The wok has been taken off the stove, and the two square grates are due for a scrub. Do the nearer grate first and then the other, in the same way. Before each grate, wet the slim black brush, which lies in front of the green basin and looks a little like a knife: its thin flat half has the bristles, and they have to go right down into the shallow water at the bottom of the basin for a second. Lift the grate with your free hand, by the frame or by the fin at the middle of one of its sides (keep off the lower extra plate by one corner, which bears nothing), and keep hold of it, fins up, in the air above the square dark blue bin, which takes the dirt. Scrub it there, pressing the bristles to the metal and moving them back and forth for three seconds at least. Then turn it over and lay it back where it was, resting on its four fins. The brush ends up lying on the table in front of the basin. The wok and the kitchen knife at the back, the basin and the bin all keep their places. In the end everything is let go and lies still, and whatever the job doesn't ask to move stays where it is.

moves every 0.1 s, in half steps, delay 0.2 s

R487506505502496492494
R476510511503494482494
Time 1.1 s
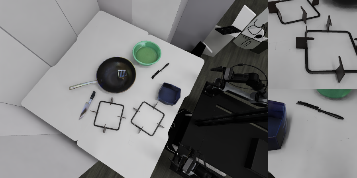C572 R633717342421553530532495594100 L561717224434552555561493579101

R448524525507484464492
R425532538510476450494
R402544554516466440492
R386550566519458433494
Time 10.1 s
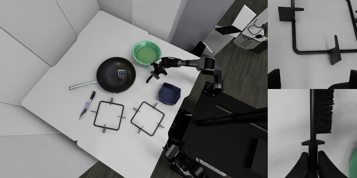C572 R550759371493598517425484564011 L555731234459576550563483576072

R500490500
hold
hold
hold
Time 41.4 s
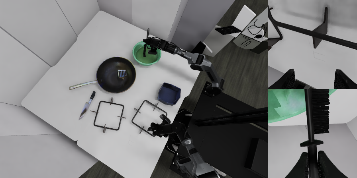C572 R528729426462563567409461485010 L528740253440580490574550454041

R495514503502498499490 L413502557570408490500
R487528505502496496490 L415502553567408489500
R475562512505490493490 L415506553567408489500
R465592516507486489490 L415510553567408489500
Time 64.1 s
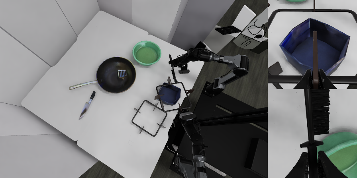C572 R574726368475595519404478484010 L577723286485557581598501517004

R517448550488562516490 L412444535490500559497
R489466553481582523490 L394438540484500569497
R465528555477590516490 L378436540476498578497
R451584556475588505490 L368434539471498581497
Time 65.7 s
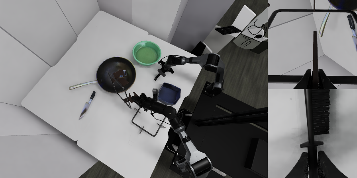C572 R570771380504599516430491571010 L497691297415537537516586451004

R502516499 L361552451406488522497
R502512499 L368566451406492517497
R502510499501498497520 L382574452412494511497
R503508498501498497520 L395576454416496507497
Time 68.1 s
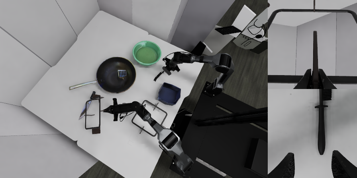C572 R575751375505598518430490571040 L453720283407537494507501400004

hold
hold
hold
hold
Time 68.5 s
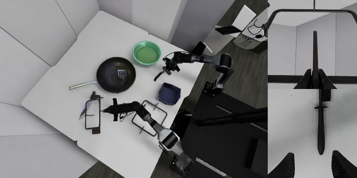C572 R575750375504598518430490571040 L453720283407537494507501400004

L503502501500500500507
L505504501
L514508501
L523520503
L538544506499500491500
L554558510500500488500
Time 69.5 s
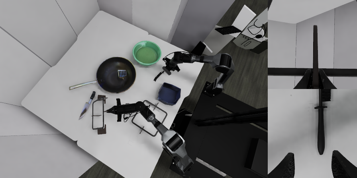C572 R575750375504598518430490571040 L460718282407536494507501400004

L562628511500500461500
L553622511500500463500
L549640513499500454500
L547660510499500445500
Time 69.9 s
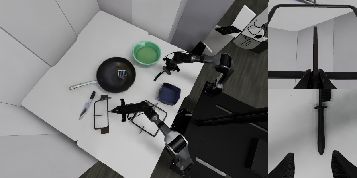C572 R575750375504598518430490571040 L467721283409542495507503400004

L539648508498500453500
L530628508497500463500
L530638508497502458500
L532658507497502446500
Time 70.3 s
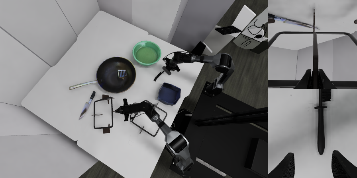C572 R575750375504598518430490571040 L472729284416555496507504400004

L529646506496502454500
L525622504496500465500
L526620501498500464500
L528626500498500457500
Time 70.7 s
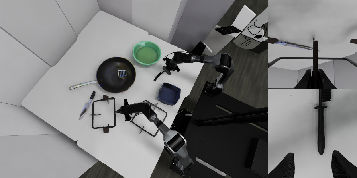C572 R575750375504598518430490571040 L474738285426567497506503400004

L531634501499500454500
L529618502499498462500
L527608503499498466500
L524600502498498469500
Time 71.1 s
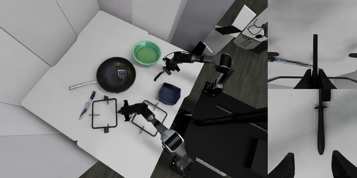C572 R575750375504598518430490571040 L475746285435576498505502400004

L525598499498498469500
L527596498497498471500
L528592500497498471500
L527584498498498476500
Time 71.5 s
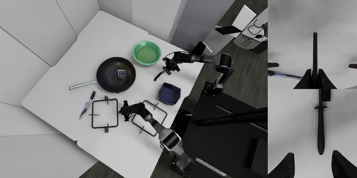C572 R575750375504598518430490571040 L476751285441581499505503400004

L527584498498496476500
L527584498498496476500
L527586498498496473500
L527582498498498476500
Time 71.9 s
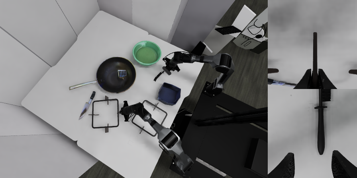C572 R575750375504598518430490571040 L477754285445584499505502400004

L526574497498498480500
L524570498499496482500
L524568498499496482500
L526568497497496483500
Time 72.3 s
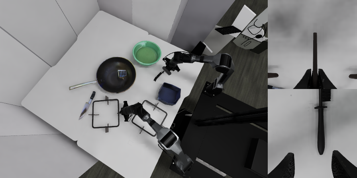C572 R575750375504598518430490571040 L477756285448585499505502400004

L526568497497496483500
L521558497498496485500
L516542495498496489500
L511522496499498494500
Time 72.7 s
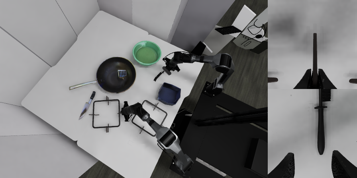C572 R575750375504598518430490571040 L478761285451587499505501400004

L505508497
L503502498
hold
hold
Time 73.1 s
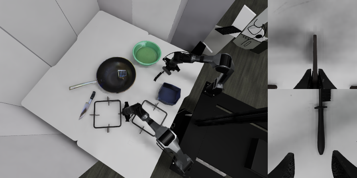C572 R575750375504598518430490571040 L480765285454589498505501400004

L502500499500498500526
L502500499500498500526
L500498500500500500514
hold
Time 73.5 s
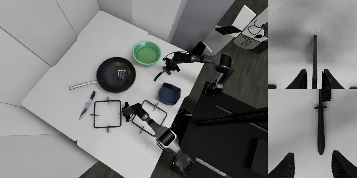C572 R575750375504598518430490571040 L480765285454589498507501400022

hold
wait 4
L502488499
L504478500
L513456502500500500506
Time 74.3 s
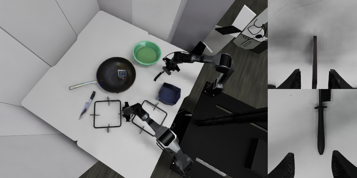C572 R575750375504598518430490571040 L480765285455589498507501400029

L519436501500500500506
L527412498501500502505
L533394502
L531396498
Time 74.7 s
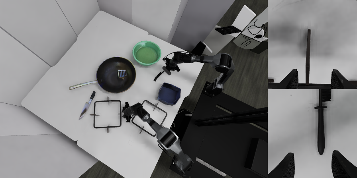C572 R575750375504598518430490571040 L482759283455589496508500400035

L527408491
L520432491503502501505
L515450494502502499505
L508470502
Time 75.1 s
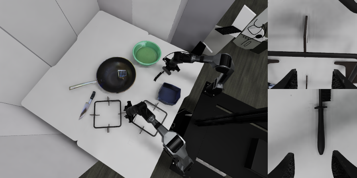C572 R575750375504598518430490571040 L486743282454589497508500400038

L503482505
L501488506
L500490507
L500490507
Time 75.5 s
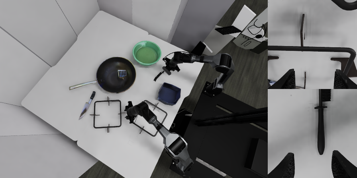C572 R575750375504598518430490571040 L488739280455589496507500400041

L500490507
L500492507
L501494506
L502496503
hold
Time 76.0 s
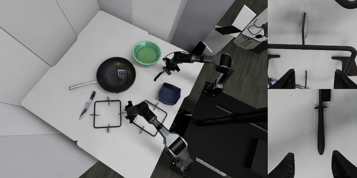C572 R575750375504598518430490571040 L488738281455589497507500400041

hold
hold
hold
hold
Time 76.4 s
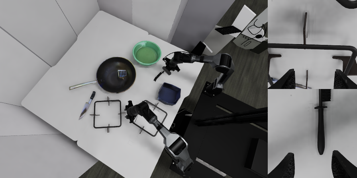C572 R575750375504598518430490571040 L488738281455589498507501400041

hold
hold
hold
hold
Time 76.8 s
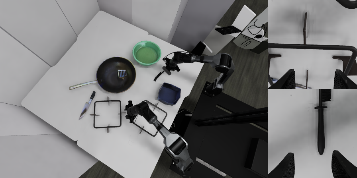C572 R575750375504598518430490571040 L488738281455589498507501400041

hold
hold
hold
hold
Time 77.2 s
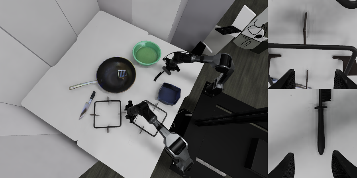C572 R575750375504598518430490571040 L488738281455589498507501400041

hold
hold
hold
hold
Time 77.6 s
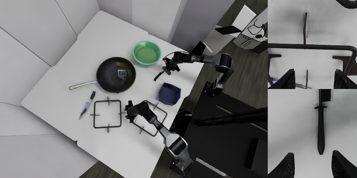C572 R575750375504598518430490571040 L488738281455589498507501400041

done
